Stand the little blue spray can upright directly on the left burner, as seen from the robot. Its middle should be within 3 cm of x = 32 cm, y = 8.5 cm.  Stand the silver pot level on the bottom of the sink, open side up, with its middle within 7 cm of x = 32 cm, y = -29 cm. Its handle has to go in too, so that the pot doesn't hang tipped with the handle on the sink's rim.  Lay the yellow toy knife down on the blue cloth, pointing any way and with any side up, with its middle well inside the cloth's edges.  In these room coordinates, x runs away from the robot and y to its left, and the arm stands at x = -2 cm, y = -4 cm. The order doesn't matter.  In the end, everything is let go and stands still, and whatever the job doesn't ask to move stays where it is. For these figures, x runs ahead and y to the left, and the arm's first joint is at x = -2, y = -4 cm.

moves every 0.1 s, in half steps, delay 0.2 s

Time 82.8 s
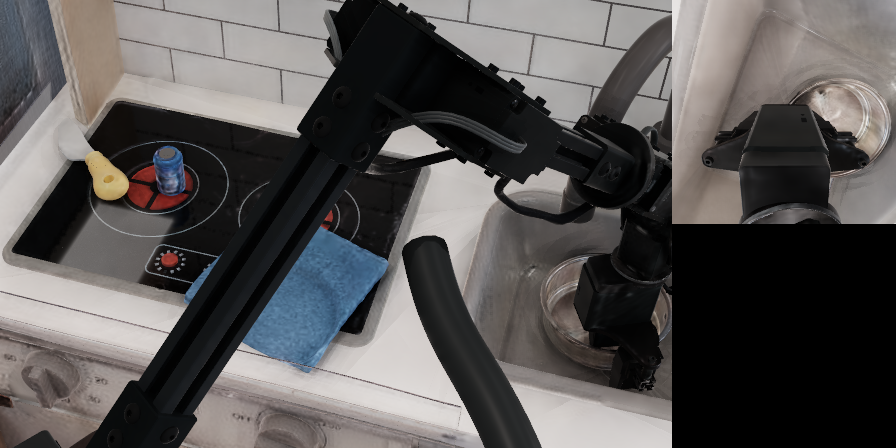C546 R549657367499600498516498401031

hold
hold
hold
hold
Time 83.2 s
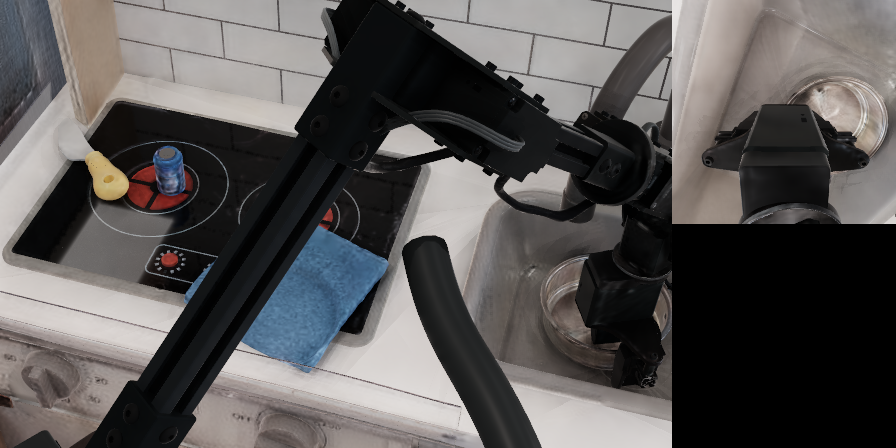C546 R549656367499600498516498401031

R500472500
R500444500
R500416488500510500500
R501404474500520500500
R501420447500542500500
R501440425500564498500
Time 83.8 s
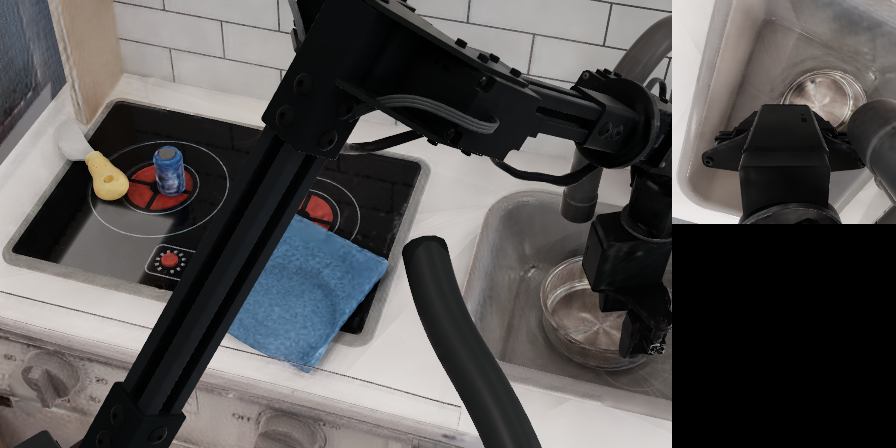C546 R548645367499600499513499401031

R477456433500564500500
R457462454500558502500
R424472503502540500500
R402484538502522500500
